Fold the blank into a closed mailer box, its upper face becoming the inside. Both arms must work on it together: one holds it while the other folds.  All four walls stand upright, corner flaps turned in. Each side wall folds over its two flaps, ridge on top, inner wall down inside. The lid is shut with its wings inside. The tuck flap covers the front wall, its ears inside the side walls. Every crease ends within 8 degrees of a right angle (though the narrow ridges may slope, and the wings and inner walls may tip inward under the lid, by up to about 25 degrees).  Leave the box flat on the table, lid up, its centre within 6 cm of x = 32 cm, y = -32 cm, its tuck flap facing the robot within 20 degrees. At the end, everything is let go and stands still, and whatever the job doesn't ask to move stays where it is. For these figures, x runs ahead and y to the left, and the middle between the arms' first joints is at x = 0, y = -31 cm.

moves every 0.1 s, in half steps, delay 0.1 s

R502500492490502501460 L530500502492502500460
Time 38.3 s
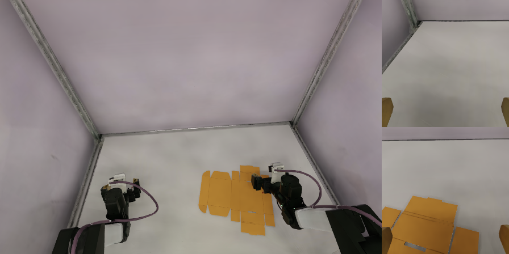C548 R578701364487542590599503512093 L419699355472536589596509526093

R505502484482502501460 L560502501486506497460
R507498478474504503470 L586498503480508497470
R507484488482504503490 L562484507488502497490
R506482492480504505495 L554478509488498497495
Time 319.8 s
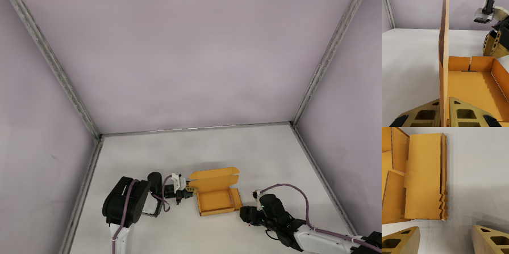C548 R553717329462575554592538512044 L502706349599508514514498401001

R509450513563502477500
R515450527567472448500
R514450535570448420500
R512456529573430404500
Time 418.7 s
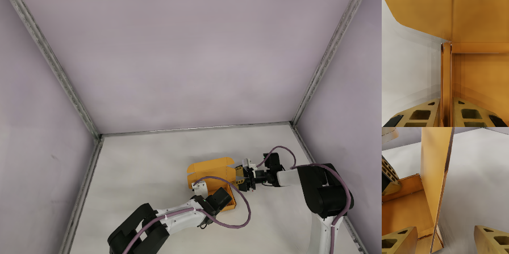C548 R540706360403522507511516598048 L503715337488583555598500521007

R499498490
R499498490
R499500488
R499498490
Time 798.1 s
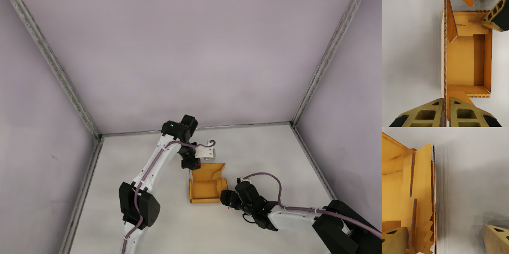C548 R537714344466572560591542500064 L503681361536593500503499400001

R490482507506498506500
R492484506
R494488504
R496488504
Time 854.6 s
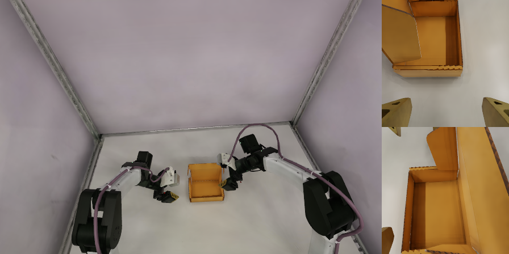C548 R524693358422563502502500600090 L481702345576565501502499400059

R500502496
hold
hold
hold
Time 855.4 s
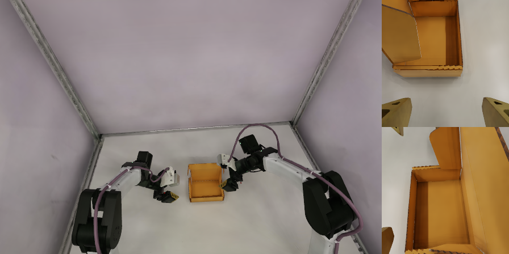C548 R524693357422563500502502600090 L481702345576565501503499400055

R491500473 L499506484500484496489
R494500472 L501494488504480496500
R499490478506502502500 L502480500510478495500
R499482482510504503500 L502478504512478495500
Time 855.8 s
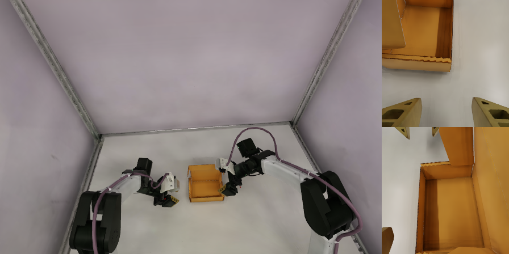C548 R523697352423564496501507600090 L481706340576565503509494401041

R499476480512504505500 L500482504512478495500
R497474482514502505500 L500484504512478497500
R497480484514502505500 L499482510512484497500
R497482486514502503500 L499478516512488499500
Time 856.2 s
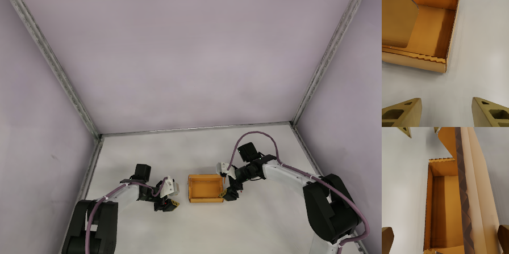C548 R523698348423564496501508600090 L481707338577563509517493402041

R497486486514502503500 L499478520512492499500
R497486486514504503500 L497482514510494501500
R499488488514504503500 L497482512510496501500
R499490490514504503500 L497482510510496501500
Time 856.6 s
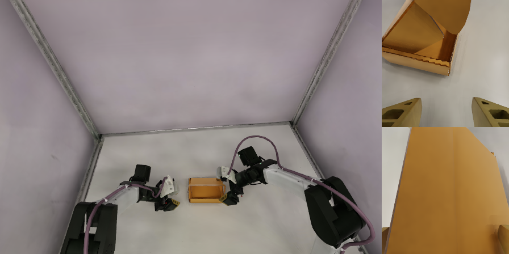C548 R523700344423564495501509600090 L481706339577562513521494402041

R498492494516504503500 L497484510508498500500
R498494494516504503500 L498492506506498500500
R498494494516504503500 L498498504
R498494498516504503500
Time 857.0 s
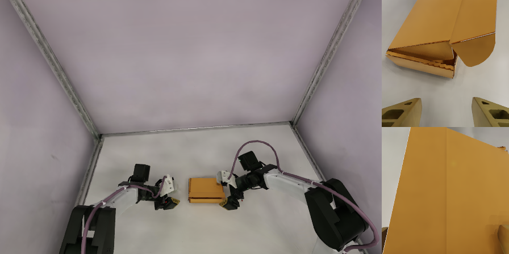C548 R523702341423564495501509600090 L481704340577562516522498402041

R498494500516504503500
R498496502518504501500
R498498502518504501500
R500500504518504501500
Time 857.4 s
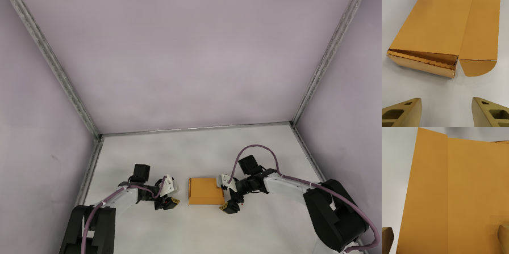C548 R523705338423563494500509600090 L481704340577562516522498402041

R500502506516504501500 L502508500
R500502508516506501500 L504516500
R499502510516506501500 L506524500
R499504510514504501500 L508528500
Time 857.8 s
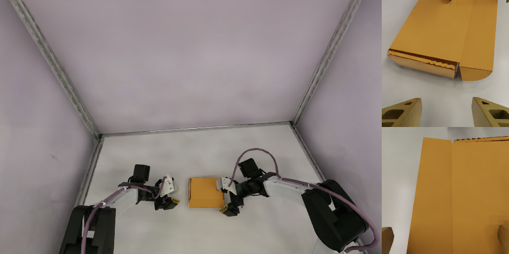C548 R523708337422563495500508600090 L481705340577562517522499403041

R499504512514504499500 L510532501
R501506510512504499500 L512538499
R502510508512504499500 L512544497494502502500
R502512508510504499500 L512550497492500502500
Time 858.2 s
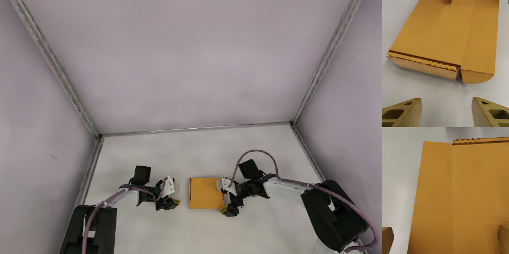C548 R523708337422562496500506600090 L482706340577561518522501403041

R502512508510504497500 L510548497492500502500
R502512508508504496500 L508546498494500502500
R504514506508504496500 L508540498
R504516506508504496500 L508540498
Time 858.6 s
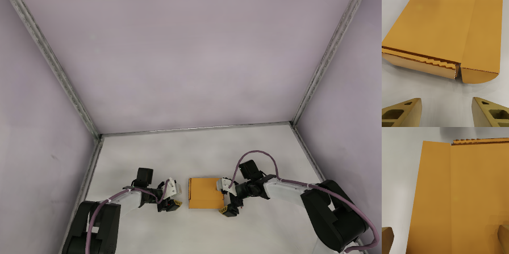C548 R523708337421562497500505600090 L483710340577561518522501403041

R504516506508504496500 L510540497494502500500
R504516506506504496500 L508540496494502500500
R504516506506504496500 L506536494492500502500
R504516504506504496500 L506530494492500502500
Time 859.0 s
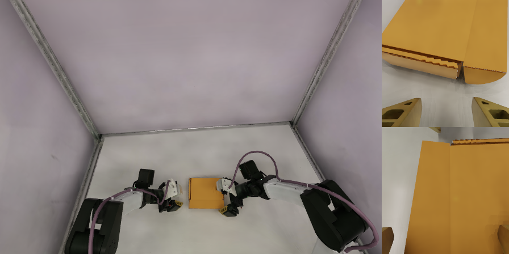C548 R523709337421561498500504600090 L484712341577561519522502403041

R504516504504504494500 L504526494492500502500
R504516502504504494500 L504526492492502502500
R506514502502504494500 L502526492492502502500
R506514502502504494500 L502526492492502502500
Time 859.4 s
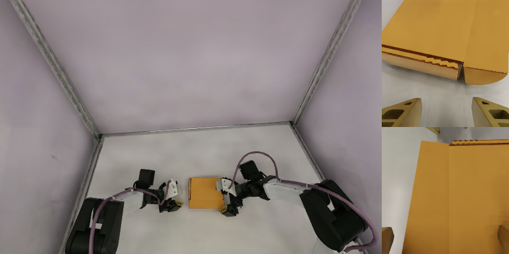C548 R522709338421561498500503600090 L484712341577561519523501403041

R506512500500504494500 L502522494
R506512498498504494500 L502512496
R506510496496504496500
R506510494494504496500
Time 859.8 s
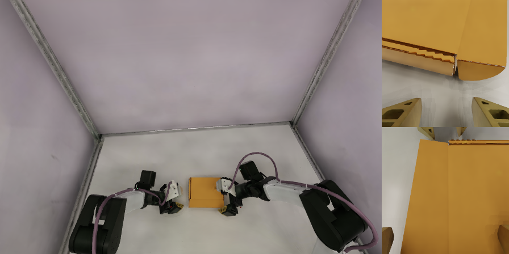C548 R522709339421561501501500600090 L484716340576563516522498403041

R506508494494504496500
R506508494494502496500
R506508494494502496500
R506508494494502496500
R506508494496502496500
R504508496496502496500
R504508496496502496500
R506508494496502496500
R506508494494502496500
R506508494494502496500 L510500505502504500500
R506508494496502496500 L518502507502506500500
R504506496 L518500509502506498500
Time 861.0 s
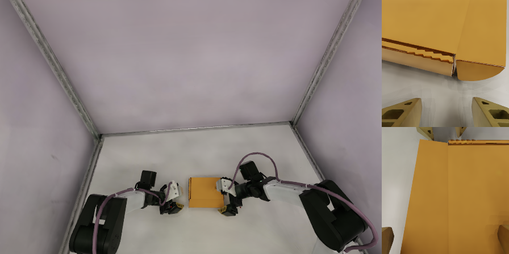C548 R522709339421561501501499600090 L485716339576563515521497402041

R504506496496502496500 L515498511504506498500
R506508494494502496500 L513496513504506498500
R506508494494502496500 L517494513504508498500
R504506496496502496500 L515494511504506498500
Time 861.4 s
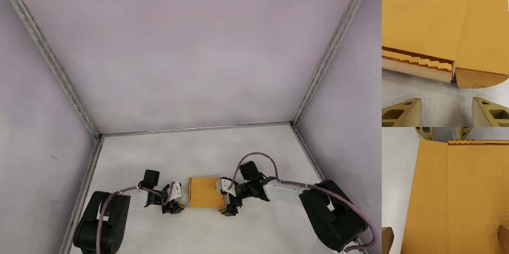C548 R522709339421561501501499600090 L487717340577563513518497402041

R504506496496502496500 L512494507
R506508496496502496500 L510494503
R504506496496502496500 L512494503
R506508496496502496500 L514494503
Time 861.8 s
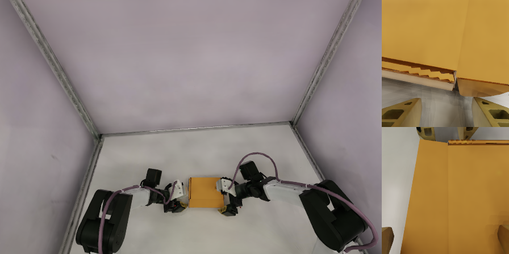C548 R522709339421561501501499600090 L489717340577563512516498401041

R504506496496502496500 L510494507
R504506496496502496500 L506494508
R506506496496502496500 L501494510
R506508496496502496500 L501494510
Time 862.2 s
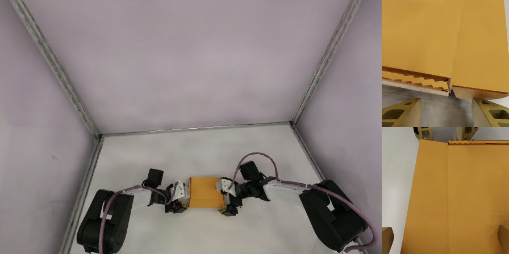C548 R522709339421561501501499600090 L490717340577563511515499401041

R506508496496502496500 L501494510
R504506496 L501494510
R504508496496502496500 L502494508
R506508496496502496500 L500496506
R506508496496502496500 L500498504
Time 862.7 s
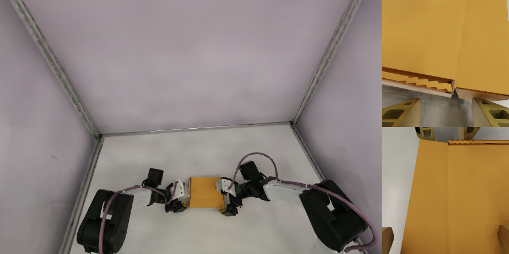C548 R522709339421561501501499600090 L490717341577562511516499401041

R506508496496502496500
R506508494496502496500
R506508494496502496500
R504506496496502496500
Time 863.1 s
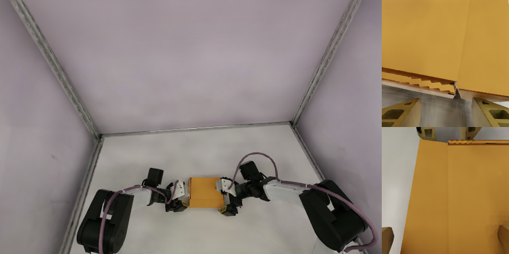C548 R522709339421561501501499600090 L490717341578562512516499401041

R504506496
R504506496 L500500500
R504506496 L502500500
R504506496
R504506496
R504506496496502496500 L494498498
R506506496 L486498497
R504506496 L480496495
R504506496 L482496493
R504506496496502496500 L480496493
R504506496 L477494489
R504506496 L475492489
R504506496 L475490487
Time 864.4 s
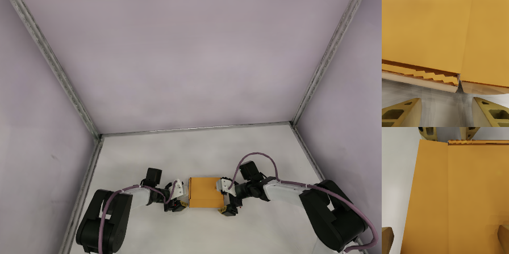C548 R522709339421561501501499600090 L488717341577562513517499401041

R504506496 L483490487
R504506496 L489488487
R504506496 L495486488
R504506496 L495486488
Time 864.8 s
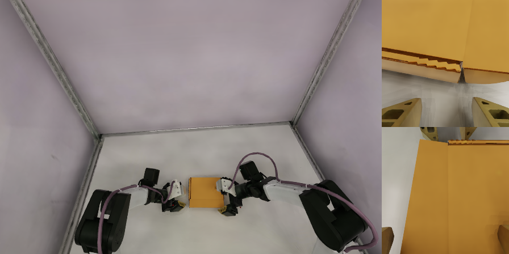C548 R522709339421561501501499600090 L486717341577563513517500401041

R504508496496502496500 L495486490
R504506496 L495486490
R504506496 L496486492
R504506496 L498484494
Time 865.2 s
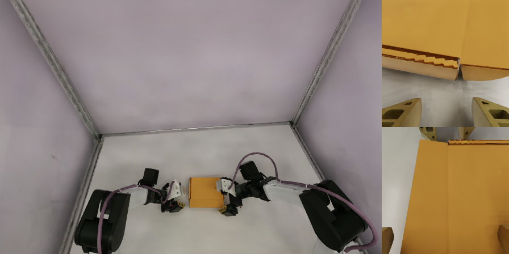C548 R522709339421561501501499600090 L486717341577563512516499401041

R506506496 L500486496
R504506496 L502490498
R504506496
R504506496
